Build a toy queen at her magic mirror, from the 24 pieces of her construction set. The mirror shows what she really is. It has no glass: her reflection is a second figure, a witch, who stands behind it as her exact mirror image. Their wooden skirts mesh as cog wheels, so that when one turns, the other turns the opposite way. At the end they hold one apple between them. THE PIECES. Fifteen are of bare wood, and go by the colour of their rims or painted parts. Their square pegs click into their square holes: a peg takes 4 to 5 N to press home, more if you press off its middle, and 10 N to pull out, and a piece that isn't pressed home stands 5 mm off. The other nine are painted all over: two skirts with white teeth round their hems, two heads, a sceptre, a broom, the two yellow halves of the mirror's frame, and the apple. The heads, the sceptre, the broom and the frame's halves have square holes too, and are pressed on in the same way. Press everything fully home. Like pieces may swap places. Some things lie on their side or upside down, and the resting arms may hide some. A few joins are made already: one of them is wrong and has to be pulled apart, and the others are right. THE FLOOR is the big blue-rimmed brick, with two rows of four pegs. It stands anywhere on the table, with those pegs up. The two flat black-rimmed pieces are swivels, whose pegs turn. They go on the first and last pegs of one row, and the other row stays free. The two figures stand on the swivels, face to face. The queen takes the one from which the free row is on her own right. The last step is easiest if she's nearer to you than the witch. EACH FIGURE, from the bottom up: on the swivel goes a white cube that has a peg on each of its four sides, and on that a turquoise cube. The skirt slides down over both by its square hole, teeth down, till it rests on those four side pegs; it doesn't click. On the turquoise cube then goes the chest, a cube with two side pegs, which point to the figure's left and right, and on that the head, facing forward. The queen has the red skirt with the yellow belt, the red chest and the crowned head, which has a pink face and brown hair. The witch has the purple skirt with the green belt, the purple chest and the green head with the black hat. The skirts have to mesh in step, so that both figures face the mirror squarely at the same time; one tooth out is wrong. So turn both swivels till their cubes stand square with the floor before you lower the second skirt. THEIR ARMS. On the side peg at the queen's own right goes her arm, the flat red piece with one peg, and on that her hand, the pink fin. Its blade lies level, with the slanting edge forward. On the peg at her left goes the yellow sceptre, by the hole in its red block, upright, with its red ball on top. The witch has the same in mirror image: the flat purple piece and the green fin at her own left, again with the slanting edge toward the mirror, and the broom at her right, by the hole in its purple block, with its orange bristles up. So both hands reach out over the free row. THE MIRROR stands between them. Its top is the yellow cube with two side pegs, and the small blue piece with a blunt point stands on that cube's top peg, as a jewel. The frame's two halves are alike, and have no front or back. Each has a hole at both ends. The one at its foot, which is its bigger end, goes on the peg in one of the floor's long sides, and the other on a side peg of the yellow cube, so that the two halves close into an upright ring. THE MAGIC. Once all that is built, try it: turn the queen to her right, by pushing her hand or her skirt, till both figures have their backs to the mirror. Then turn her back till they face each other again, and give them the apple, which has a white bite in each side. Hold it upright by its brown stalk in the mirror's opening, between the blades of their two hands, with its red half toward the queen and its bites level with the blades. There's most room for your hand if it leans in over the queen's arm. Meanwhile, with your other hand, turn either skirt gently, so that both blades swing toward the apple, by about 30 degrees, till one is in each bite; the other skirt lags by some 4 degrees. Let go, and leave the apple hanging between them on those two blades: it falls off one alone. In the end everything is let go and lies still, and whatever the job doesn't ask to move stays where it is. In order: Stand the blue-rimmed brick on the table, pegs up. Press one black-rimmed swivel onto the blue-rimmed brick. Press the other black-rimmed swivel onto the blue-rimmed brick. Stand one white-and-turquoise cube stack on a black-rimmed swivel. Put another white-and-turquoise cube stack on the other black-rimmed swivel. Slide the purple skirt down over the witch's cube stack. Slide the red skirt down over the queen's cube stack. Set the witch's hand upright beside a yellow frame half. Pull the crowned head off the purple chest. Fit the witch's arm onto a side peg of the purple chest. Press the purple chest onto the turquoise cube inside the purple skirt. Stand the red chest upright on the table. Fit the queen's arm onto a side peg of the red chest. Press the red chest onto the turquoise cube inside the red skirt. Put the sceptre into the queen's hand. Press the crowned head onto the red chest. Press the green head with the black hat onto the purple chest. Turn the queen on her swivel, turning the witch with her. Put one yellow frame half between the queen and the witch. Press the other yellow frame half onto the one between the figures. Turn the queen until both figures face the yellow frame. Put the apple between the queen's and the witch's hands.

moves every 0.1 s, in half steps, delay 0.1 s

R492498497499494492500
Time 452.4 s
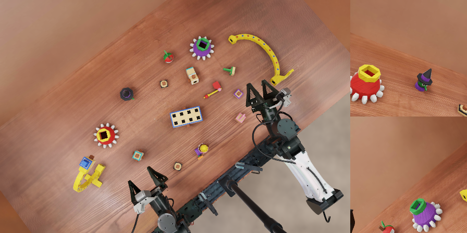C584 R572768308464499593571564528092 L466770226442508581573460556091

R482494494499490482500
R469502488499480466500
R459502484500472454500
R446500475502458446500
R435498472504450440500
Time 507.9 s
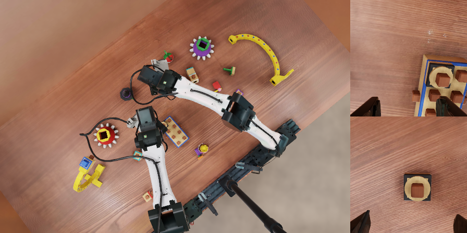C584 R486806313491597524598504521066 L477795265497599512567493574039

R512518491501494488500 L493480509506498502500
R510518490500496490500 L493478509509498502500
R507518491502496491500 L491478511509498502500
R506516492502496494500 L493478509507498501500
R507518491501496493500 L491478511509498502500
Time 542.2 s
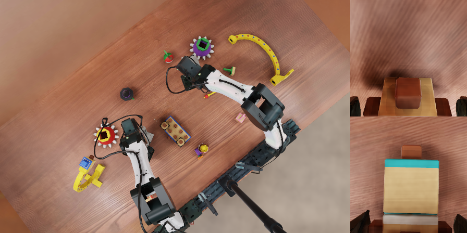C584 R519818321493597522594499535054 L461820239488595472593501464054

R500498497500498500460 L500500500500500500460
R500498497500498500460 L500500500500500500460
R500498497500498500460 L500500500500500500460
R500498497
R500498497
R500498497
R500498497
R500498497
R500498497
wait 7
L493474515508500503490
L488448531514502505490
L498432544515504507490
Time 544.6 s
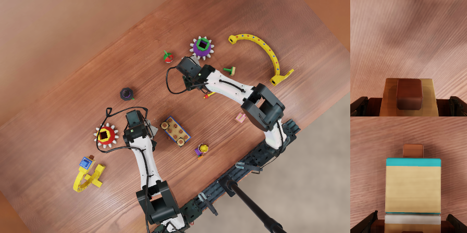C584 R519818321493597523594499535053 L467807249485596475589502454053

L596444605509534495490
L598450599505534494490
L583462585505532496490
L570474572505528496490
L547494547501524498490
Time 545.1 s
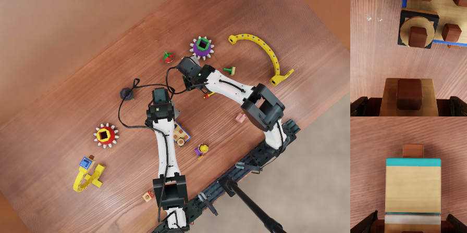C584 R519818321493597523594499535053 L485798268482597482577502436053

L530508533500520500490
L515524507494516501490
L507532488492514501490
L505524486493510502490
L505516486493510502490
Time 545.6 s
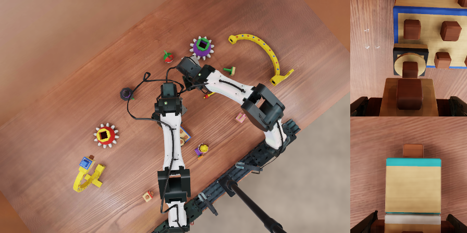C584 R519818321493597522593499536053 L488803269481596479572499431053

L507502498499508502490
L504496501500508500490
L504498501499508502490
L504498501499508502490
L504498501502506501490
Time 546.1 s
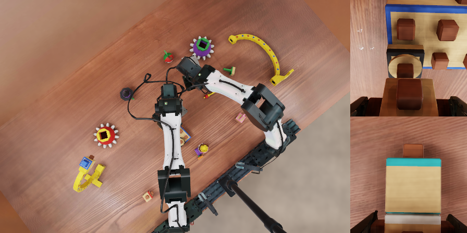C584 R519818321493597522593499536053 L488803269481596480572499430053

L506498502502506501490
L506498499499506502490
L505496496499506502490
L506498499499506502490
L506498499499506502490
L504496501499506502490
L504498501500506503490
L504498501502506501490
L504498501499506502490
L505496496499506502490
L506496499499506502490
L504498501499506502490
L504498501499506502490
L504498501502506501490
L504498501502506501490
L506496499499506502490
L505498496499506502490
L506496499499506502490
L506498499499506502490
L506498499499506502490
L504496501499506502490
L504498501499506502490
L505500504502506501490
L504502508503508500490
L504504505500508500490
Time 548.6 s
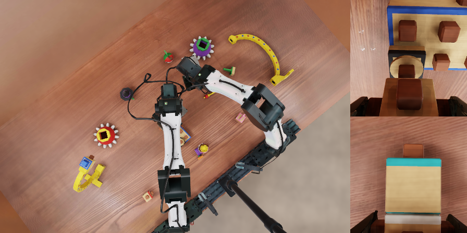C584 R519818321492597522593499536053 L488803270481596481572500430053

L504508501497508500490
L506512499496506499490
L504516498494506501490
L504516498494506501490
L504514498494506501490
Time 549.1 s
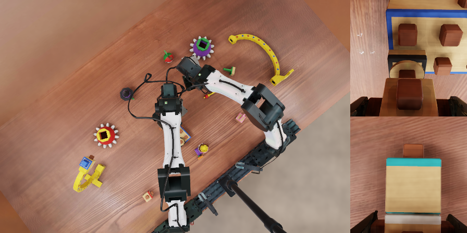C584 R519818321492597522593499536053 L488805269481596479571498430053

L504512498496506499490
L506514499496506499490
L500500500500500500490
hold
L502498501
L504496501
L503496502
L505496504
L504500501
L506504499498502499490
L506506502
L508508506501502498490
L505508509
L504508508502502501490
L510508510502502497490
L515510509
L515510509
L514510511504502495490
L513512513504502495490
L507512513504502498490
L500500500500500500490
L500500500
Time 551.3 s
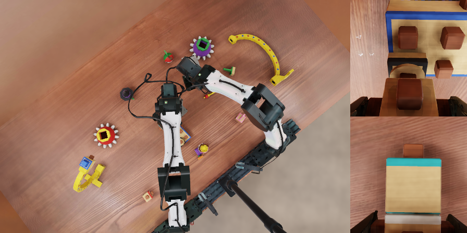C584 R519818321492597522593499536053 L488805270481596479571498430053

hold
L504502501
L504506501
L506510499498502499490
L510512503500502497490
L515512507501502496490
L517514508
L514514511504502495490
L510514513505500496490
L514514508502502494490
L521514499498502493490
L522514497496502492490
L515512494496502495490
L511512493495502496490
L509512492494502498490
L504512495496502499490
L499514502499500502490
L498514503
L498514496
L499512492494502501490
L503514487493500499490
L506514482490500497490
L508514483490500497490
L502514484490500500490
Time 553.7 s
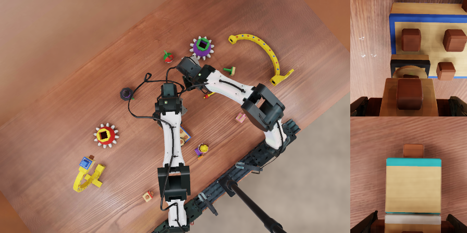C584 R519818321492597522593499536053 L488805270481596480571499430053

L499514484490500500490
L500516490494502501490
L502516497497502500490
L503516500
L507518498497502498490
L513518500496502495490
L511518499
L511518499
L511518499
L511518499
L511518499
L511518499
L511518499
L511518499
L511518499
L507506498
L505502496
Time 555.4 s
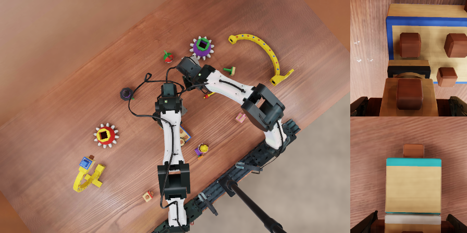C584 R519818321492597522593499536053 L488807270482596478571498430053

L505502496
L505502496
L507504501504502501490
L508504503506504505490
L508508499505504504490
L510512497
L508510496
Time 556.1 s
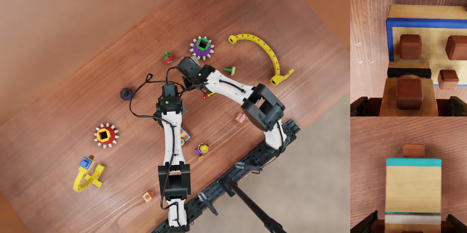C584 R519818321492597522593499536053 L488808270480596480571500429053

L509516495497500500490
L511522493494500498490
L511522493494500498490
L512526491492500497490
L513532490491500495490
L513534487492500494490
L514538485491500493490
L515542484491500493490
L515546481489500494490
L500500500500500500490
hold
L502500501
hold
L502500501500500500514
L502500501500500500513
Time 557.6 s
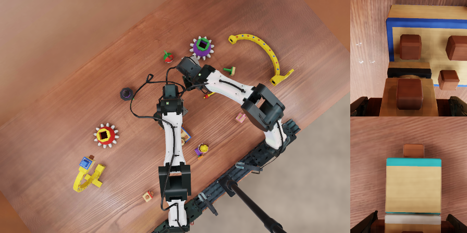C584 R519818321492597522593499536053 L488808270480596481571501429054

L502500501500500500511
L498494503
L496488505
L496488505
L498466516508500503500
L499444530513500503500
R487462510505500506490 L503422535513500503500
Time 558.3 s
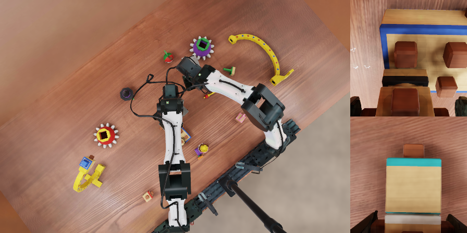C584 R519818321492597522593499536053 L489808271481596480571499429065

R475424519510498513490 L509412530512500501500
R474410510509490512490 L510406526510500503500
R481416498504482511490 L509404527512498501500
R492438471495464504490 L484406531518492504500
R496452449487448500490 L460410532522486504500
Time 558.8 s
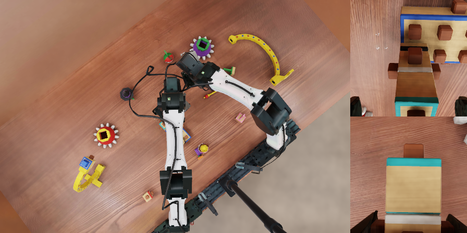C584 R517804321487596525591501541053 L490791276481597485571503429065

R495458428483430502490 L422404515529476505500
R493458418482418506490 L385396502534466506500
R490456409483408509490 L376420474526466502500
R492462405481404511490 L385432459526470500500
R489460403483402515490 L433442456532486492500
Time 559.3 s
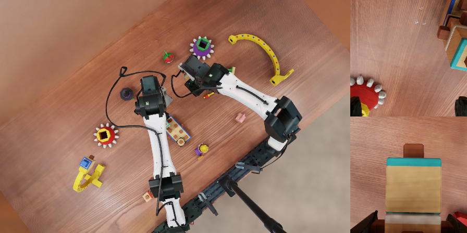C584 R519793309479597509563506577053 L471782275484598493583510446065

R487456406484402521490 L474454459539502485500
R485452405485402526490 L520460465552522479500
R485448405485404529490 L550460468561538477500
R484446404489404534490 L565460465567548479500
R481442404489404540490 L573464465570554481500
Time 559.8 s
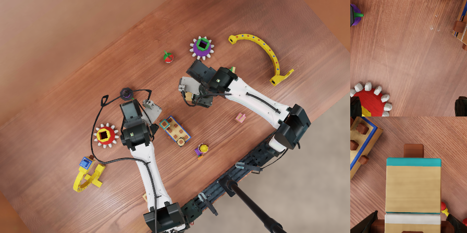C584 R520783293471595486510517598053 L470780271496596529581520444065

R482440405490408543490 L575468465571560487490
R485442405488410544490 L577470466573562491490
R492464410486420540490 L577470466574564499495
R498484415485430536490 L577470466575564505500
R499502433484448528490 L577470466575562511500
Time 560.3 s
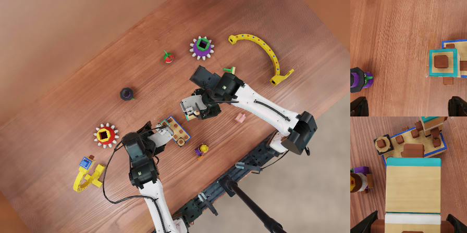C584 R519774279463587467457516589053 L482779267517570570560549437056

R502518446485462519490 L575470465575562515500
R501526460484476511490 L575472462574562519500
R502528468485486506490 L572474462573560524500
R498520476486492505490 L572484462569558526500
R500516477488494503490 L572494462563556526500
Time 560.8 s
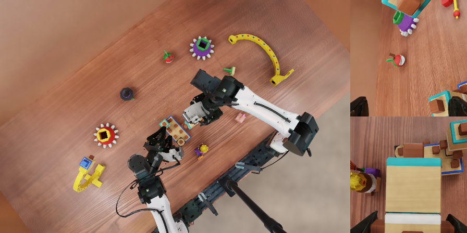C584 R520776274463584460443514581053 L495775263539531586528585456056

R498516480487496500490 L566498468551548522500
R496522482486496499490 L561504474541540519500
R496522482486496499490 L548500487527526514500
R496522482486496499490 L538500497515516507500
R496522482486498499490 L521500499508508503500
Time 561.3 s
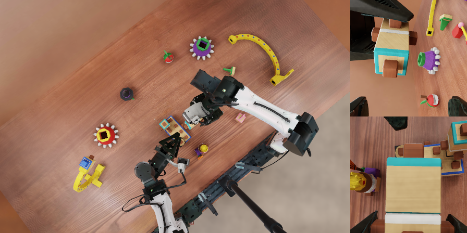C584 R520776274463583459443514581053 L505775261556513582509597479056

R496522482486498499490 L510498497
R498522480484498498490 L505496496
R499522482485498496490 L505492496
R499522482485498496490 L505492496
R499522482485498496490 L504492495
R499522482485498496490 L504492495
R499522482485498496490 L502492497
